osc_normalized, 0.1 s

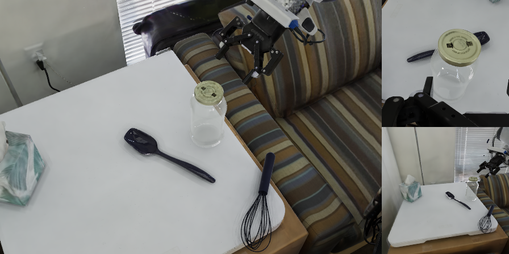R 630 -139 188, 33 70 -63, 92 -38 7, 88. Camera 381 515 929, 28 -52 -81, -88 -47 0

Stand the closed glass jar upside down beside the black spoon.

[-0.044, -0.012, -0.085, 0.174, -0.085, -0.073, -1.00]
